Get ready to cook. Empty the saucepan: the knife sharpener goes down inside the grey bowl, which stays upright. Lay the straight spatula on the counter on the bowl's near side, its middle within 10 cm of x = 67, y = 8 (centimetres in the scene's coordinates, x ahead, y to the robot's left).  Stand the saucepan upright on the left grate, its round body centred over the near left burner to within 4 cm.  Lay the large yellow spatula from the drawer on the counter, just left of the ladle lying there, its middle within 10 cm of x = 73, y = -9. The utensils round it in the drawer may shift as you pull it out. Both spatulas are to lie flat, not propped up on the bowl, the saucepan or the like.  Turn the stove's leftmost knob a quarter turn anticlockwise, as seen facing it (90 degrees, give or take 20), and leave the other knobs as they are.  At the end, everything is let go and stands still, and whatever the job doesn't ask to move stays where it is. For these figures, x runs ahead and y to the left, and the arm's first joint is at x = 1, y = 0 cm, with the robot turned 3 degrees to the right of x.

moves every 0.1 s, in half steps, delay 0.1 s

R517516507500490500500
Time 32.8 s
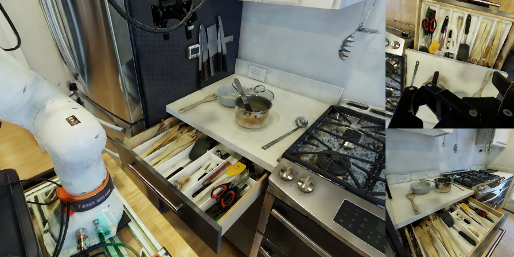C536 R487551435516599498419514557087e406491340

R535532515498480500500
R572564530498460498500
R603592540496444498500
R627614548494432498500
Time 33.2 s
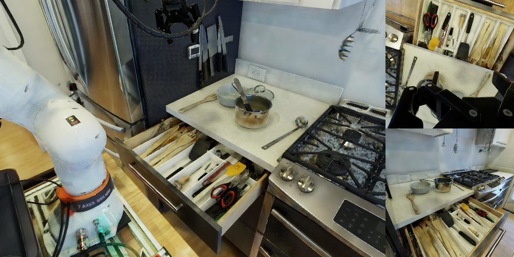C536 R494557438517599500411515544087e411490343

R636626554494424498500
R640630561494420498500
R640628563494418496500
R642624565494418496500
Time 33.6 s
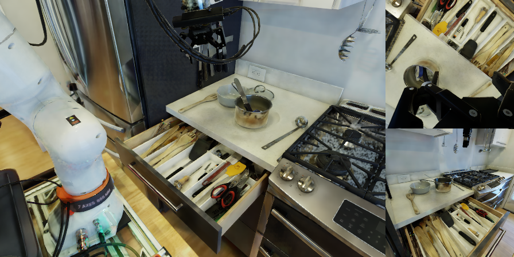C536 R514577444516599505402516507087e424489354

R643618569494418494500
R643618575494420494490
R640622581494424496490
R626622584496432498475
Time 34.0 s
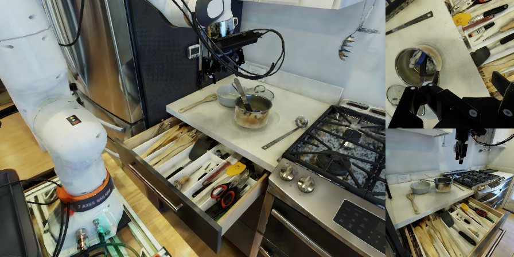C536 R530594450516598508406518471081e438491367

R618620585498438498484
R601604576500450498471
R585588569500460498482
R564560557502472498479
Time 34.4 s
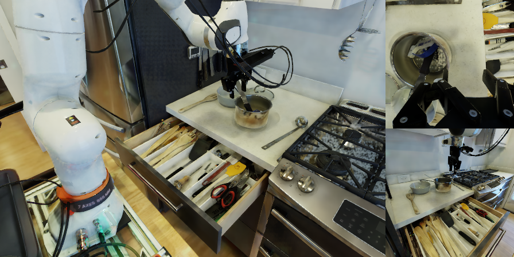C536 R546615460514599509420517442054e455500382

R549540548504480498486
R533516537504488498500
R524500526506492498500
R517492519506496500500
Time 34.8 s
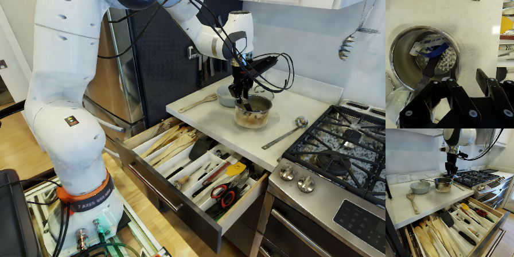C536 R550621464514599509425516436039e461505387

R513490515506498500500
R511492513
R509494513
R507496511
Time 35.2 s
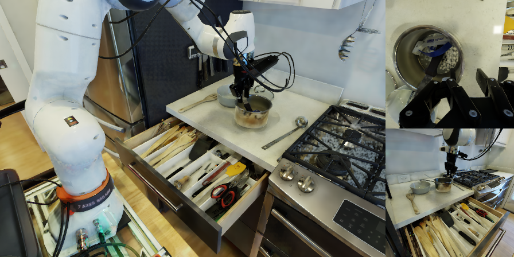C536 R551620465514598511425517436039e461505388

R506498506
R504500504
hold
hold
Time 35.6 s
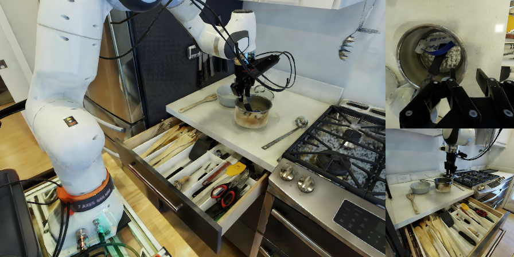C536 R552619466513598512426518436039e462506388

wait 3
R498520498
R496540498500498500500
R496568500
R496588500
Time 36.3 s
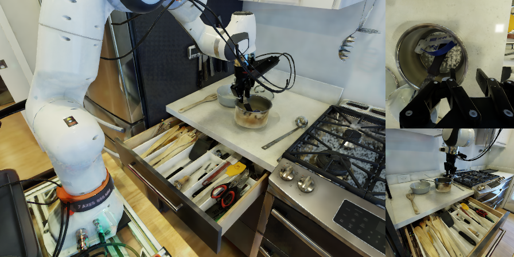C536 R552623467513598512426518435039e463508389

R498588502
R500580502
R502558502
R504538502
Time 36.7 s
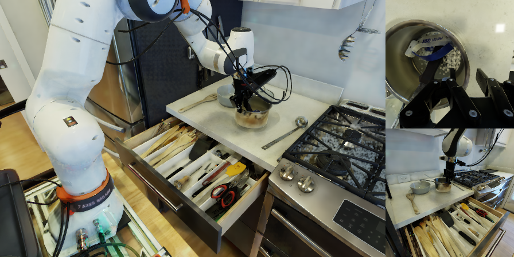C536 R552635467513598512426517435039e467512392

R504518502
R504504502
hold
hold
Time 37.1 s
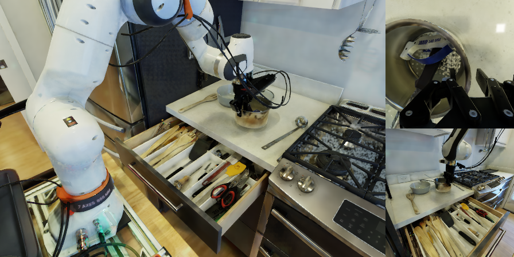C536 R553639467513598512426518435039e468514393

hold
hold
R500500500500498498460
R500500500500498498460
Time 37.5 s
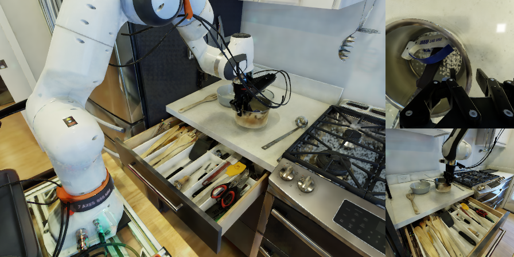C536 R553638467513598512426518435037e468514393

R498500498498500498463
R498502496498500500473
R498502496498500500483
R498502496498500500493
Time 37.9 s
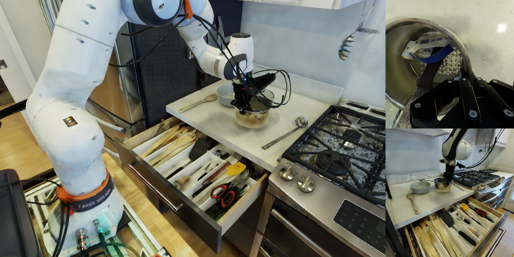C536 R553638468513598513426518435006e468514393

R498500496498500500494
R498500496498500500494
R498500496
R498500496
R498500496
R498500496
R498484496
R498466496
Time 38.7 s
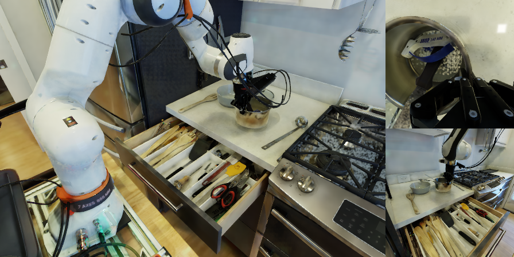C536 R553638468513598512427518435005e468514393

R500436494
R505404492
R519380483
R536360477504502496495
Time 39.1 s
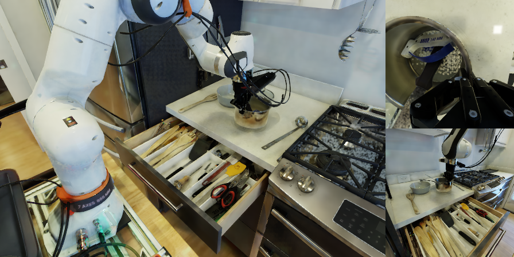C536 R552635466511599510427515434005e467512392

R540370475506502494495
R538390477506500494495
R525420488504498496495
R514444499
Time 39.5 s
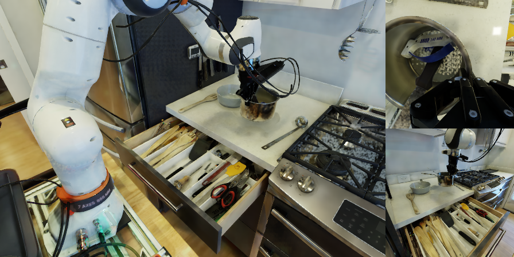C536 R557623461513599510426516435005e465508388

R507456509
R507458513506498496495
R509458515506498496495
R507460513506500496495
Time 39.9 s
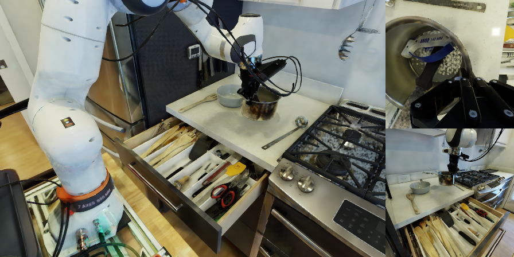C536 R557621460513599510426516434005e464507387

R505468510
R500482506
R496496504
R496504502
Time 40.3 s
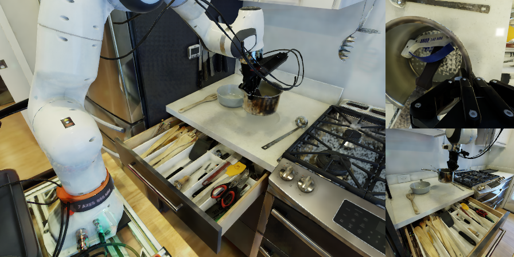C536 R558616462515598512427519435005e463506386

R496508500
R498508500
R500506500
R500506500
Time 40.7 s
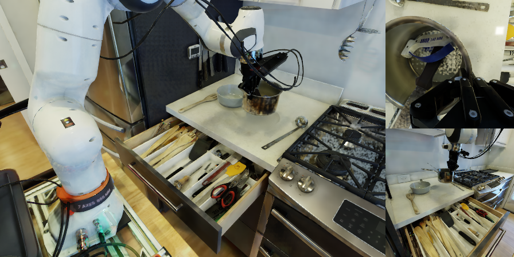C536 R558616462514598512426518435005e463506386

R500506500
R502506500
R502504500
hold
hold
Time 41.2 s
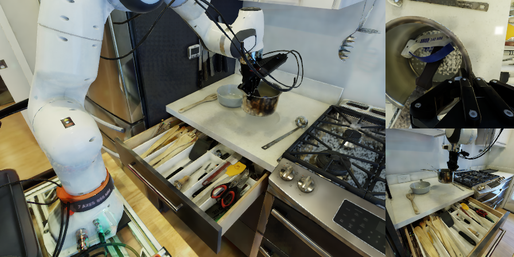C536 R557617462513598512426518435005e463506386

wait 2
R517498489500508500495
R532498478500516500495
R559498456500532500495
R583498440500546500495
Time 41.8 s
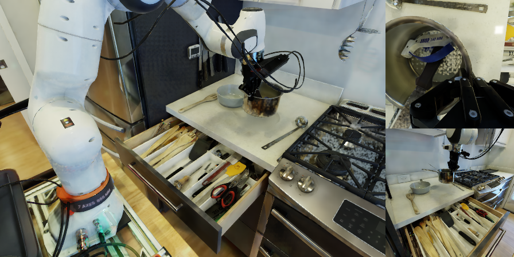C536 R560617459514598512423518439005e465506385

R610500420498562500495
R627500407498574500495
R638502400498582500495
R644502399498584500495
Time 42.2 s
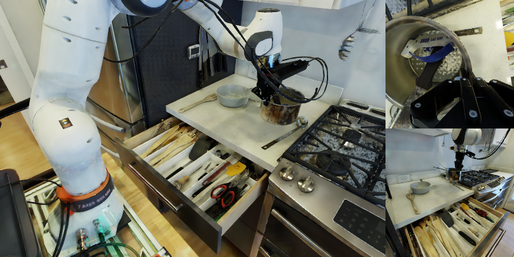C536 R576617444517598507407519467005e469509385

R646502401498584502495
R646504405498584502495
R639504412496580502495
R635506418496576500495
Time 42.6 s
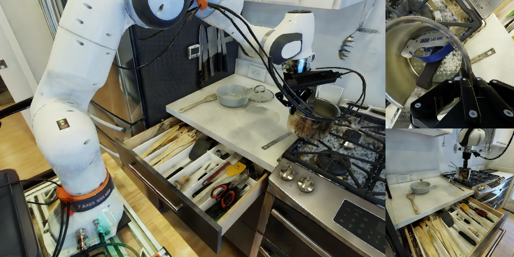C536 R596617427518598500402518508005e478517385

R615522437494564500495
R598538449494554500495
R568554471494538500495
R547564488494524500495
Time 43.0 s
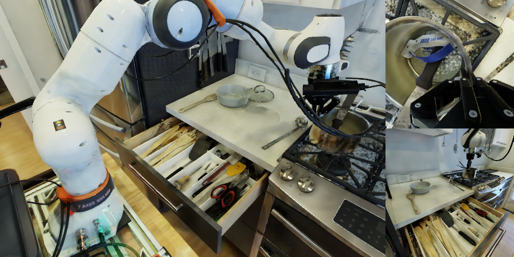C536 R610621417517598496408517536005e486527385

R528554498494514500495
R518540501494508500495
R514520501494506500495
R512506499494506498495
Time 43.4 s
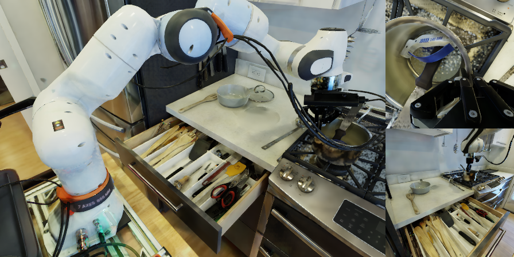C536 R612628417516599495409517539005e490534386

R508504497494506500495
R506504494494506500495
R506504494494504500495
R506504494494504500495
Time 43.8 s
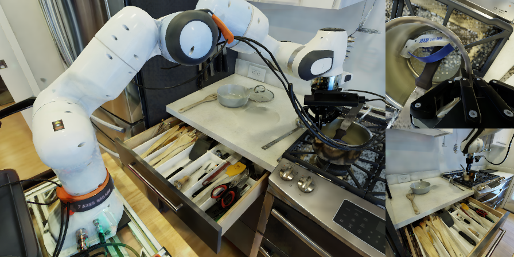C536 R613628417516599495410517540005e491535386

R504504494494504500537
R502504494494502500537
R500504494494502500535
R492514495494500504526
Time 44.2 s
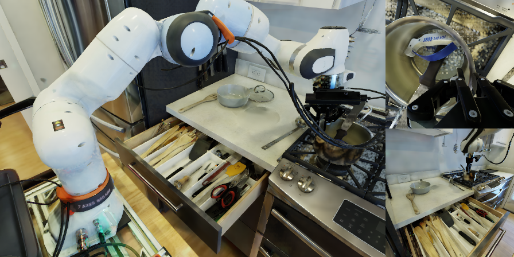C536 R615626417518598494411519541026e491536386

R488522497496500504516
R490520497498500504506
R494514498
R496504498
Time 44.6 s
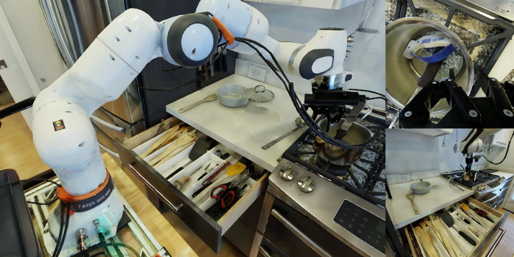C536 R613629416516598492410518541042e491537387

hold
R500494500
R498496500
hold
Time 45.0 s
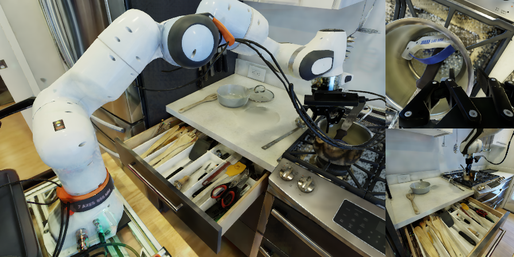C536 R613629416516598492410518541042e491537387

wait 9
R494478502502502500500
R492458503502506500500
R490426501504522498500
R488402499506538496500
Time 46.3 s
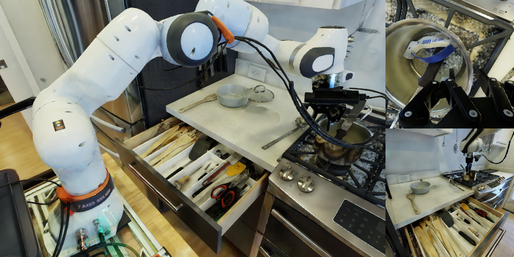C536 R613624416516598492412518544042e490535386

R497412490509562493500
R507432481511578491500
R518462477513588491495
R524486478515592491495
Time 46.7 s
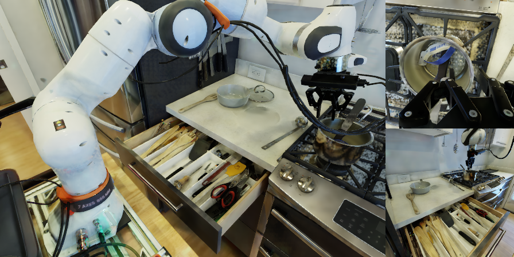C536 R613611413517598491434518573041e488530385

R530498480513586491495
R533502486513580491500
R533506494511568491500
R532508498509556491500
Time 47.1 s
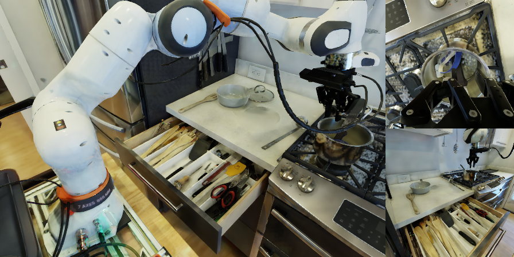C536 R616609408517598490472515595036e489531385

R528510504507542492500
R523510508504530494500
R517512511502518496500
R515512513502508498500
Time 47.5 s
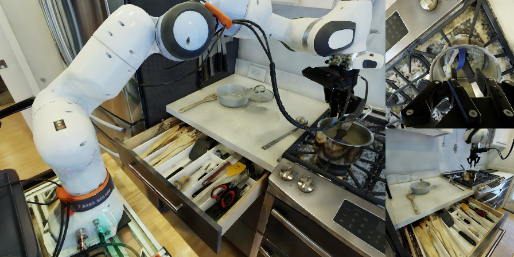C536 R618608406518598489490513599036e490533385

R513512513
R513510513
R511510513
R511510511
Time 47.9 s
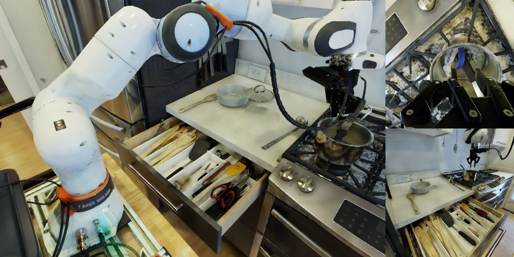C536 R618609407518598489492512599036e491535385

R507508509
R504504504
hold
hold
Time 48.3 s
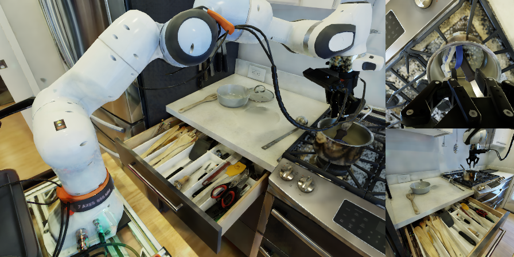C536 R620610408518598489492512599036e492537385

R498496498
R498496498
R496498500
hold
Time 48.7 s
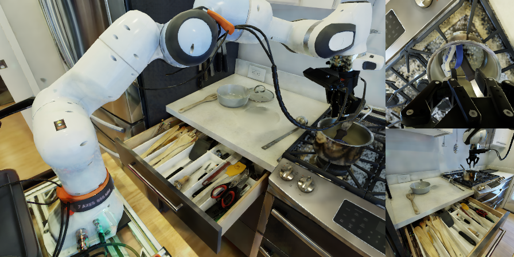C536 R620610408518598489492513599036e492537385

hold
hold
hold
hold
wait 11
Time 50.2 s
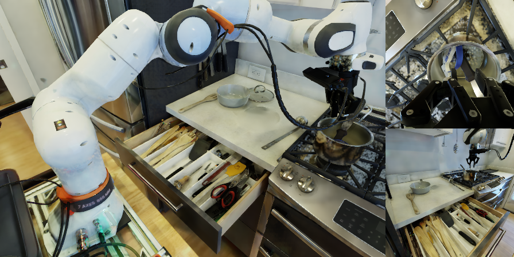C536 R619610408518598489492512599036e492536385

hold
hold
R506524496
R511548493498502498500
R519578489
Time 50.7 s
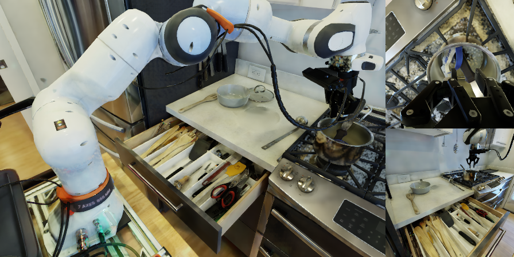C536 R618611408517598489492512599036e492537386

R527600488496502496500
R533606488496504496500
R535602489496504494500
R537578491498504494500
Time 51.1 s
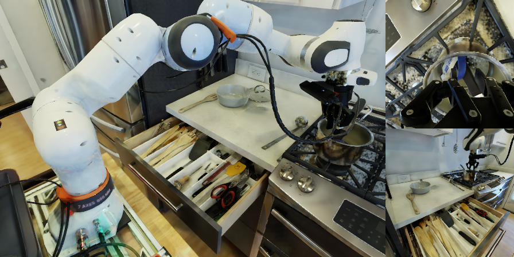C536 R619623406516598488492514599036e493540386

R535554495498504494500
R534528499500504494500
R532512502501504492500
R530506502501504492500
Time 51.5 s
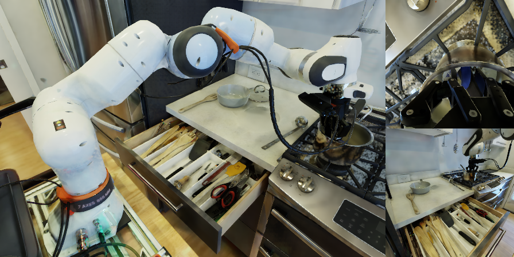C536 R620631405516598486492515599036e495545386

R528506502501504492500
R528506502500504494500
R526508502500502494500
R524506502500502494464
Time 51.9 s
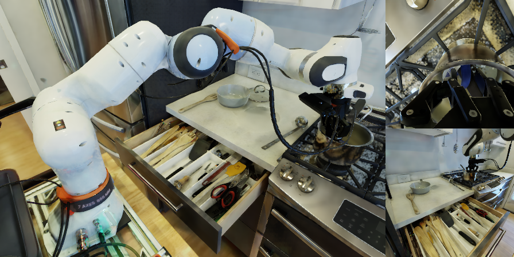C536 R620632405516598486494515599036e495546386

R522502504500500494464
R516496505500500496466
R510494505500500498477
R504494500500500500482
